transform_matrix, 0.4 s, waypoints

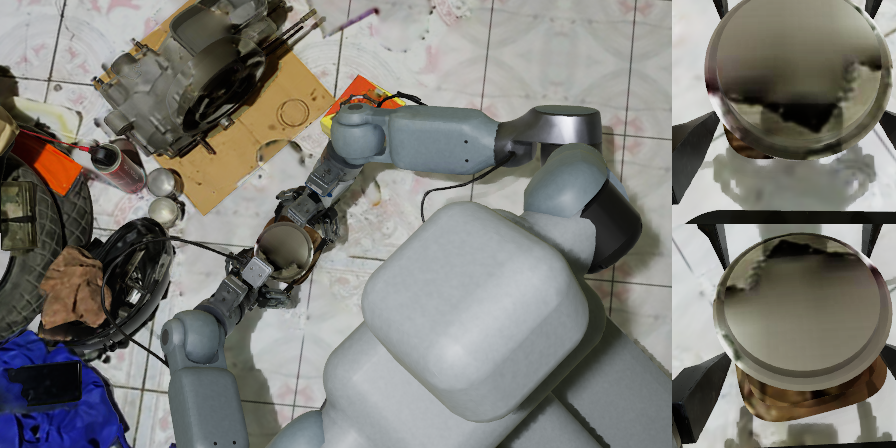R 306 9 82, -8 64 -76, 99 13 0, 96. L 297 72 81, 9 -64 -76, -99 -15 1, 99. Camera 78 116 1739, 12 -11 -99, -69 -72 0
right matrix: -0.096 0.992 -0.084 0.306 0.757 0.128 0.641 0.009 0.646 -0.002 -0.763 0.082; gripper: 0.096
left matrix: 0.116 -0.989 0.090 0.297 -0.754 -0.147 -0.641 0.072 0.647 0.006 -0.762 0.081; gripper: 0.099

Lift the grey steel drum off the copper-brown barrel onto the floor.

right matrix: -0.103 0.991 -0.089 0.260 0.740 0.136 0.659 0.011 0.665 0.002 -0.747 0.093; gripper: 0.085
left matrix: 0.103 -0.990 0.093 0.253 -0.740 -0.139 -0.659 0.054 0.665 -0.001 -0.747 0.092; gripper: 0.088
